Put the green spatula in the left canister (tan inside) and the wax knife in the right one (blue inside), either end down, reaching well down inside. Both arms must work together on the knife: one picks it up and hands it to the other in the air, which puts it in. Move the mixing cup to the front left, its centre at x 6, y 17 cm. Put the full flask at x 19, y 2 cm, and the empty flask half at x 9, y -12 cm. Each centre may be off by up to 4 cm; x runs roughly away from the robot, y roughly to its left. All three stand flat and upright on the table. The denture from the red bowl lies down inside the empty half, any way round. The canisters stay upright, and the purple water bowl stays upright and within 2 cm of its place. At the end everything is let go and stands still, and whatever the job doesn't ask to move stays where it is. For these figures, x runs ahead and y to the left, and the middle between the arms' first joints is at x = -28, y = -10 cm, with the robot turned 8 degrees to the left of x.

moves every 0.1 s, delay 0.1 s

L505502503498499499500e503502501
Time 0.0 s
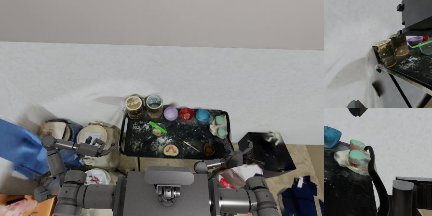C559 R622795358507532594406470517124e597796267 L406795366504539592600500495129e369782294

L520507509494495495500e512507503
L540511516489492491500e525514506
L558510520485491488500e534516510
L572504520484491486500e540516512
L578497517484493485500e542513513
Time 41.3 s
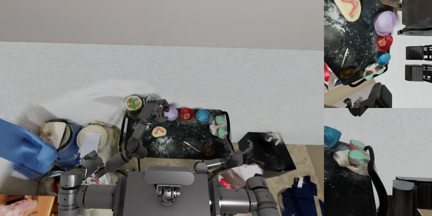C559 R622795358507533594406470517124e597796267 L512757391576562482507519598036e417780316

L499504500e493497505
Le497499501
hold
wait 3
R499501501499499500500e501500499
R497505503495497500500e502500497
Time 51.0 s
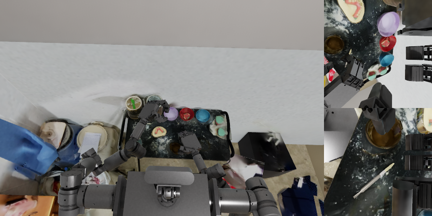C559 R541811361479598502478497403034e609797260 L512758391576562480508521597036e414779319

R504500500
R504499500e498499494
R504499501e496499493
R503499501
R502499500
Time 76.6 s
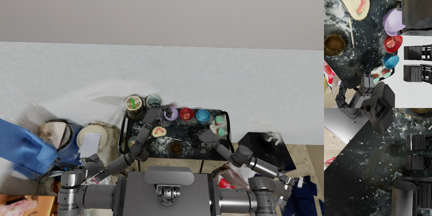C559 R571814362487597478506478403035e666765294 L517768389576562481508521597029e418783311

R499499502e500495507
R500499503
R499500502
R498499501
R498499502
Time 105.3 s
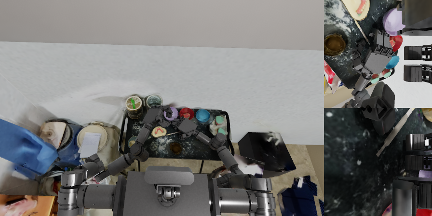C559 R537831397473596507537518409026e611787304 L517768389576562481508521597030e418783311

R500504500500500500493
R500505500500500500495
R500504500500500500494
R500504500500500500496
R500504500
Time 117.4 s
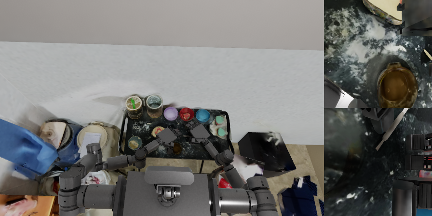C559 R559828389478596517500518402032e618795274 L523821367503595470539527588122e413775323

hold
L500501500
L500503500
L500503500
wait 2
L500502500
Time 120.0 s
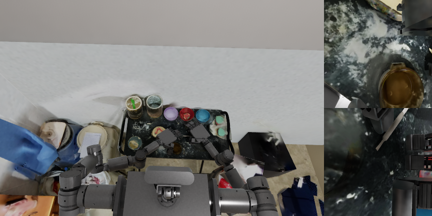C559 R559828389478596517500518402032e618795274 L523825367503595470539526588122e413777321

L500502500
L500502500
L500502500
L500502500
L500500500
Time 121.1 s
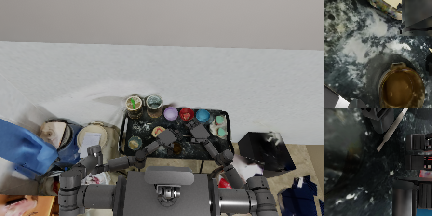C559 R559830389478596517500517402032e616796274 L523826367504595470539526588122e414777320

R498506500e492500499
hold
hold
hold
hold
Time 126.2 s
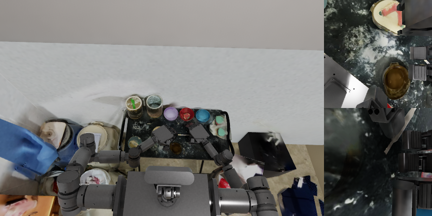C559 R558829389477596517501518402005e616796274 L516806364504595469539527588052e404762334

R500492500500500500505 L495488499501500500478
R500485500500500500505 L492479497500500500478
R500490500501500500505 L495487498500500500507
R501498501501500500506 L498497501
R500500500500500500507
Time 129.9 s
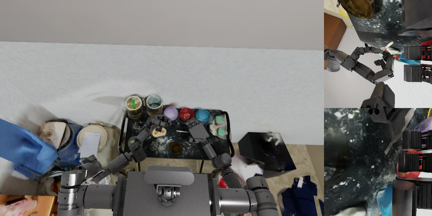C559 R555810387486593535492534406005e608795266 L518798394593480471534574558030e415784310

R493469490514509496505
R492473488513509497505
R492475487513509498506e433472472
R488477489513508498506
R484479491512507498506
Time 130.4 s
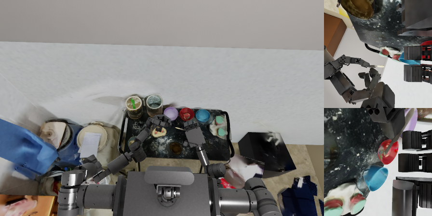C559 R551795382504580559483559421005e578787252 L518798394593480471534574558030e415784310

R489489496507505500507
R494498500501501502506e503502501
R496500502500500500505e514510502
R496500501501500500506
R497500501501500500506
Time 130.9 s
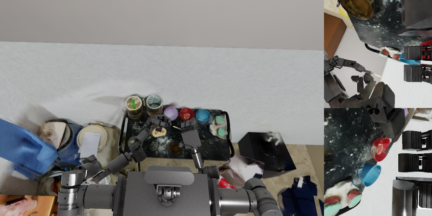C559 R547792381507576564480564426005e571783251 L518798394593480471534574558030e415784310

R497500501500500500505e509506502
R497500501500500500505e512508502
R497500500500500501505
R498499501500500501506
R498500501500500500506e507505503
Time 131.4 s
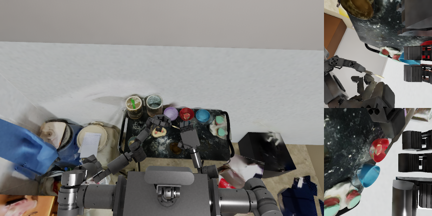C559 R546792382508576564480564426005e573785252 L518798394593480471534574558030e415784310

R498501501501501500505e508505503
R497500501500500500506
R497500501500500500507
R498500500501500500506
R497500500500500500505
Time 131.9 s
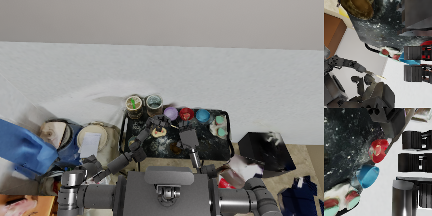C559 R545792382508575565480565427005e575786253 L518798394593480471534574558030e415784310

R498500501500500500505e506504503
R499500501500500500505e509506503
hold
hold
R500500500500500500505
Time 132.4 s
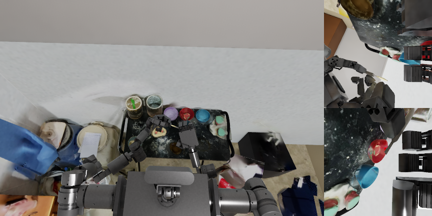C559 R545792383508575565479565427005e576787253 L518798394593480471534574558030e416784310

R500500500500500500505
L505499498
L510499495
L510499495
L509499496
L508498496
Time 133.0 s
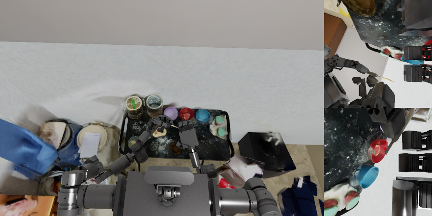C559 R545792383508575565479565427005e576787253 L522797392593480470534574558030e419784309

L506499497e502498503
L506499498500500500494e501498503
L506499497500500501494
L506499497
L505500498
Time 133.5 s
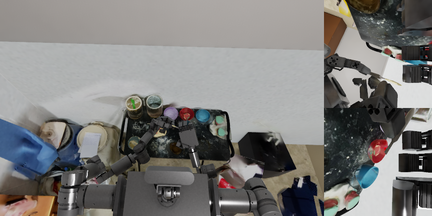C559 R545792383508575565479565427005e576787253 L525796390593480471534574558023e421784309

L505500498
L504499498
L504499498
L503500499
L503500499
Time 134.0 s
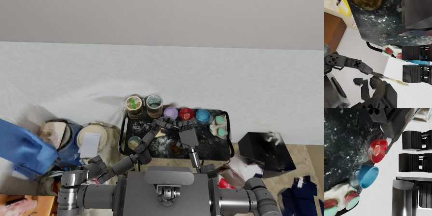C559 R545792383508575565479565427005e576787253 L527796389594480471534574558023e423784309

L502500499
L502499499500500499494
L502500499500500500494
L503500499
L502499499
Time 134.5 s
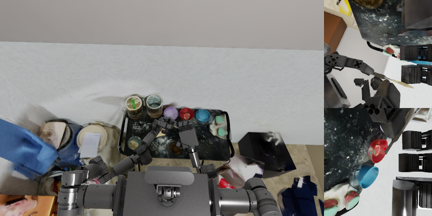C559 R545792383508575565479565427005e576787253 L528796389593480471534574558016e424784308

L502499499
L502500499
L502500499
L502500499
L502500499
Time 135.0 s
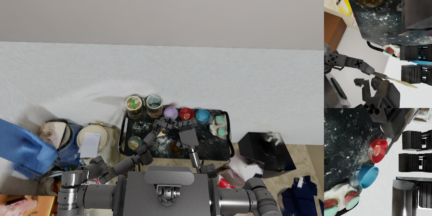C559 R545792383508575565479565427005e576787253 L529796388593480471534574558016e425784308

L502500499
L502500499
hold
hold
hold
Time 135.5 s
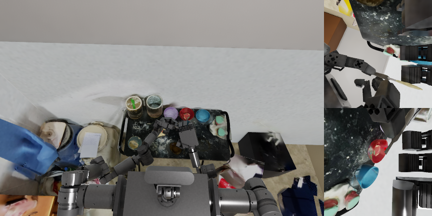C559 R545792383508575565479565427005e576787253 L530796388594480471534574558016e425784308

hold
hold
L501501500
L501502500
L501502499
L501502499
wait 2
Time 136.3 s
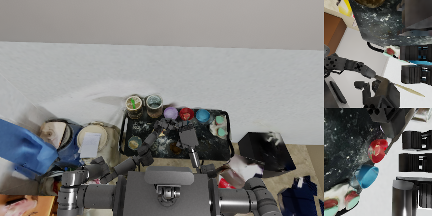C559 R545792383508575565479565427005e576787253 L530797388594480471534574558016e426784307

hold
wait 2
L500500500500500500483
L500501500500500500483
hold
hold
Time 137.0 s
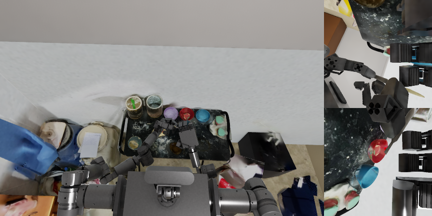C559 R545792383509575565479565427005e576787253 L531797388594480471534574558000e426784307

hold
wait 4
R500499500500500500515
R500499499500500500515
R500499499500500500525
R500499498500500500521
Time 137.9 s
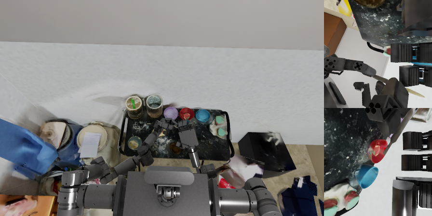C559 R544791383508575565479565427028e577787252 L530797388594480471534574558000e426784307

R503494493500500500527
R505488488500500500520e514504489
R507483482500500500539e518504484
R508480477500500501533
R510477474500500500540
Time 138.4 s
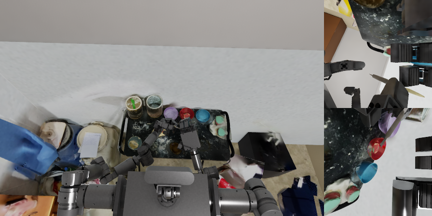C559 R547784375508575566479566428084e582788247 L530797388594480471534574558000e426784307

R511474472500500500539
R506485484500500500521
R501498497500500500505
hold
hold
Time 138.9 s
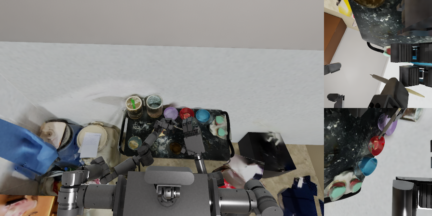C559 R549777368508575566479566428121e586787239 L530797388594480471534574558000e426784308

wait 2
L500499502501501501500e500499502
L499499506504501505500e500497505
L497499511508501511500e501495509
L494497517511502516500e502492514
L491495523514502520500e502489517
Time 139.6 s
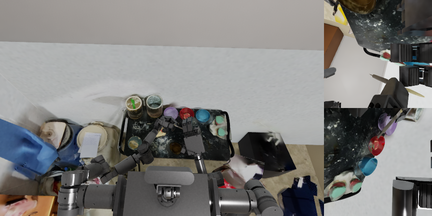C559 R549777368508575566479566428121e586787239 L529797392594498467524572565000e427781311

L487493529516501524500e503486520
L483490533517501527500e504484522
L479485536518500529500e504482522
L474480538518499530500e504480522
L470475539517498531500e504478522
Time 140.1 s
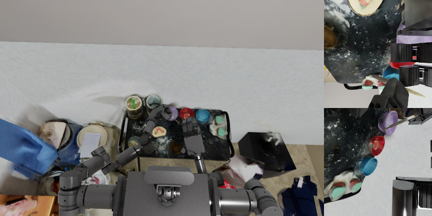C559 R549777368508575566479566428121e586787239 L521792408582551473496552585000e429774321

L467471539517497531500e504477521
L466466537516496529500e503478519
L466463533514495527500e504478517
L468463527512494525500e503479515
L471465522510494521500e503482512
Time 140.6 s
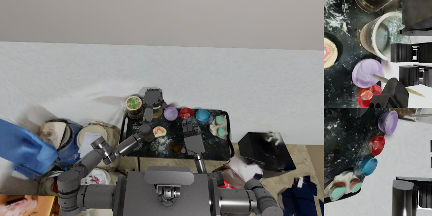C559 R549777368508575566479566428121e586787239 L501774430537593503468510594000e431762331

L476469517508495517500e502485509
L483476512506497512500e501489507
L490486506503498507500e500494504
L496495502501499503500e501498501
hold
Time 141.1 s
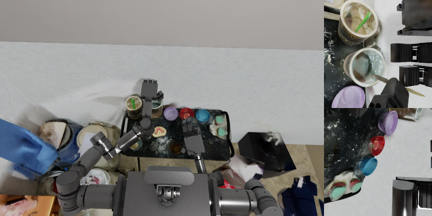C559 R549777368508575566479566428121e586787239 L493764436517597514463493593000e432756335

hold
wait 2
L501506500
L501512501
L501513501
L502513501
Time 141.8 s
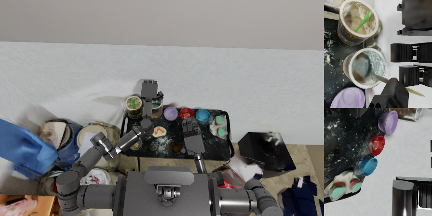C559 R549777368508575566479566428121e586787239 L493767436517597514462493592000e432757334

L502513501
L501510500
L500510500
L500512501
L500514501
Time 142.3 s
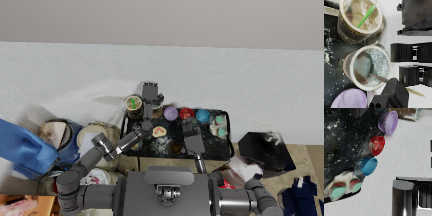C559 R549777368508575566479566428121e586787239 L494773436517597514462493592000e433758334

L500514501
L500513501
L500513501
L500514501
L500508501
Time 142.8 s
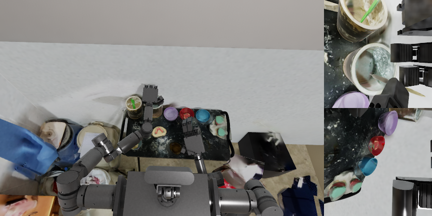C559 R549777368508575566479566428121e586787239 L494780437518597514462493592000e433759333

L500507501
L500512501
L500513500
L500511500
L500510501
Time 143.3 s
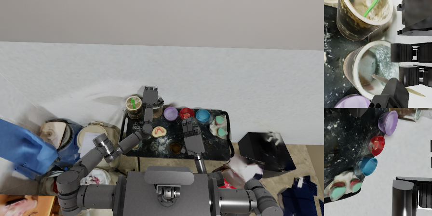C559 R549777368508575566479566428121e586787239 L494787438517597514462493592000e434759332

L500510501
L500505500
L500504500
L500507501
L501507501
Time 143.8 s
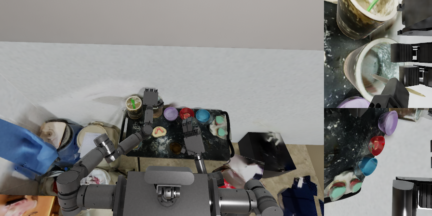C559 R549777368508575566479566428121e586787239 L494791438517597514462493592000e435759332

L500506501
L500505500
L500505500
L500504500
L500504501
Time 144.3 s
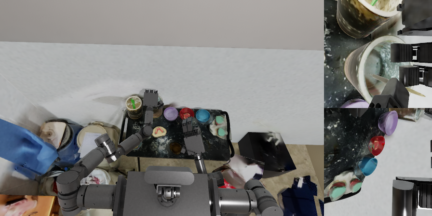C559 R549777368508575566479566428121e586787239 L494794438517597514462493592000e436758332

L500502501
L500501500
L501503500
L501503500
L500502500
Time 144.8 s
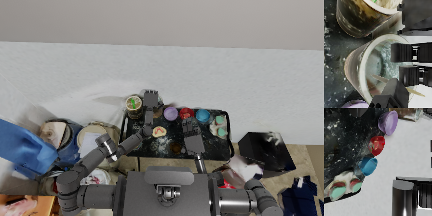C559 R549777368508575566479566428121e586787239 L494796438517597514462493592000e437758332

L500502500
L500502500
L500502500
L500502501
L500502501
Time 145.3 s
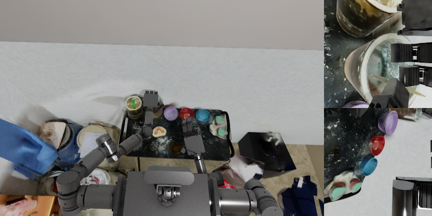C559 R549777368508575566479566428121e586787239 L494797438517597514462493592000e438757332

L500502500500500500514
L500502500500500500509
L500502500
L500502500
L500501500500500500512
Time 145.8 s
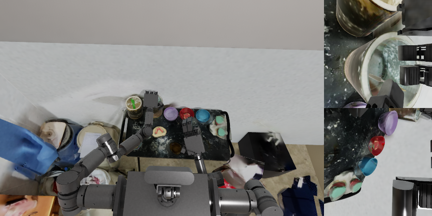C559 R549777368508575566479566428121e586787239 L494798438517597514462493592008e438757332

L500499500500500500512
L500499500500500500505
hold
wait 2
L500493500500500500507
L501485500500500500507
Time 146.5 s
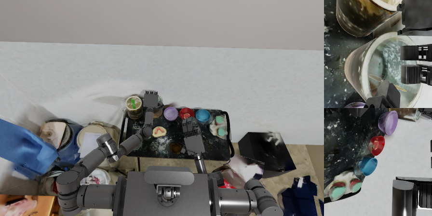C559 R549777368508575566479566428121e586787239 L495797438516598514463493593020e437758332

L500475497500500499509
L501467494500500499507
L504465483500500499510
L506465472500500499508
L505480477
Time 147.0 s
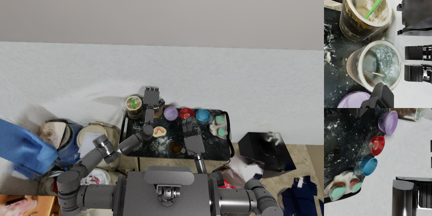C559 R549777368508575566479566428122e586787239 L496778431516598515463492593035e433761331

L504492486
L502495488
L502495488
L502495488
L502495488
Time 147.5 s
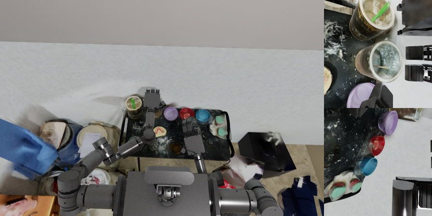C559 R549777368508575566479566428122e586787239 L497775424517597515463492593035e432765329

L503495488
L502495489
L502496490
L502498491
L502498492
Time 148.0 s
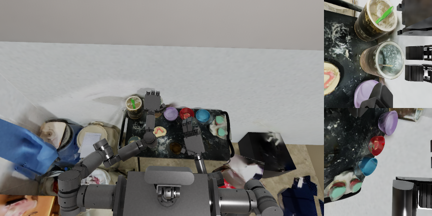C559 R549777368508575566479566428122e586787239 L498773418517597515463492592035e432767327

L502498492
L501498493
L501499494
L501499494
L501499495
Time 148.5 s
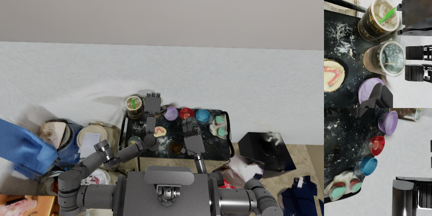C559 R549777368508575566479566428122e586787239 L498772414517597515463492592035e432768326

L501499496
L501499496
L501499496
L501499496
L500500497
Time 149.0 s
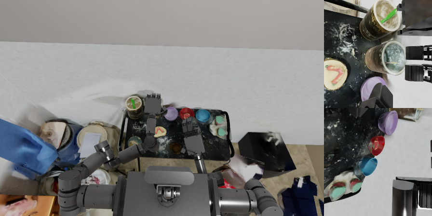C559 R549777368508575566479566428122e586787239 L499771412517597515463493592035e432768325

L500500498
L501499498
L501499497
L500500497
L500500498
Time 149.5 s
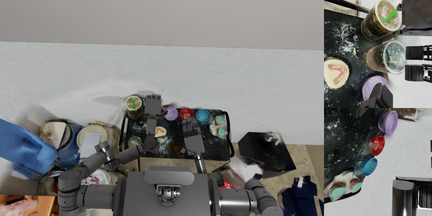C559 R549777368508575566479566428122e586787239 L499771411517597514463493593035e433769325

L500499498
L500500498
L501500498
L501499498
L500499498
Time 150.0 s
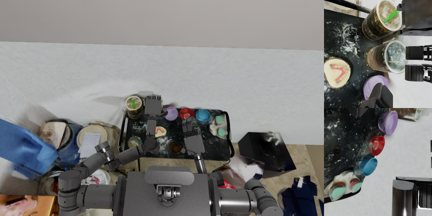C559 R549777368508575566479566428122e586787239 L499770410517597514463493593035e433769325

L500500498
hold
hold
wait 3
R498502500499499500500e501501501
R494505503497498500500e501503505
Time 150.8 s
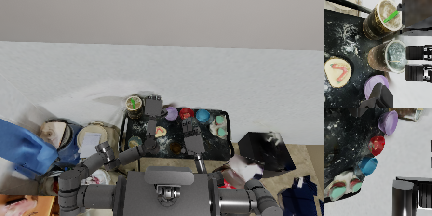C559 R549778368508575565479565427122e586788240 L499770409517597514463493593035e433769324

R489508506495497501500e501504509
R484512508494496501500e501506514
R481515509492495501500e501507518
R479518510489495502500e502508521
R480520512488496501500e501508525
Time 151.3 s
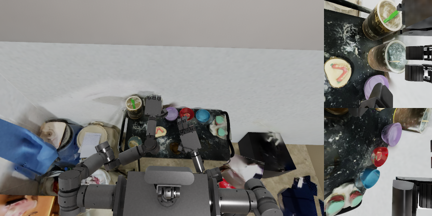C559 R541785373501584554483554417122e587791248 L499770409517597514463493593035e433769324

R479521513487496501500e502508529
R481520513486497502500e503507531
R487519514487500500500e505507534
R494518516488503498500e503505535
R497516516487504500500e502502536
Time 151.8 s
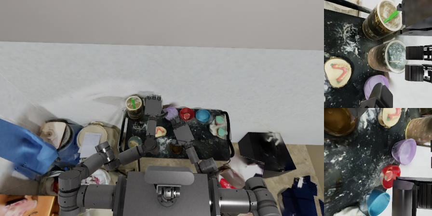C559 R532795379495594533484532407122e588794263 L499770409517597514463493593035e433769324

R502512516488506501500e502501536
R506508518489509502500e502499537
R510504518491511501500e502497536
R514500518493512501500e502495534
R516497518495513502500e502494532
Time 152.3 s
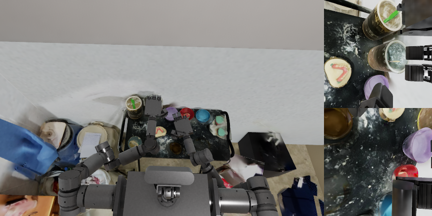C559 R535800389494599512467509406122e590793283 L499770409517597514463493593035e433769324

R517493518497514503500e502493530
R518491516498513503500e502492527
R517490514499512503500e502492524
R515490512500511503500e501493520
R513491510501509503500e501494515
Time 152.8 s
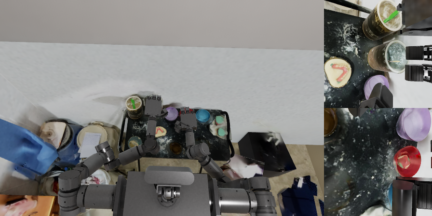C559 R544796397489599510445503416122e592790297 L499770409517597514463493593035e433769324

R509493507501507502500e501495511
R505496504500504501500e500497506
R502498501e500499502
hold
hold
